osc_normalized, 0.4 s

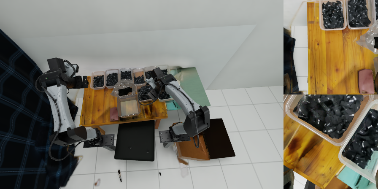R 261 -157 649, 27 9 -96, 64 -76 11, 94. L 275 316 799, 51 3 -86, 2 -100 -3, 98. Camera -178 -47 1428, 49 -1 -87, -6 -100 -2

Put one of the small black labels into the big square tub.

[-0.433, 0.317, -0.161, -0.155, 0.141, 0.632, -0.48, 0.000, 0.000, 0.000, 0.000, 0.000, 0.000, -1.00]
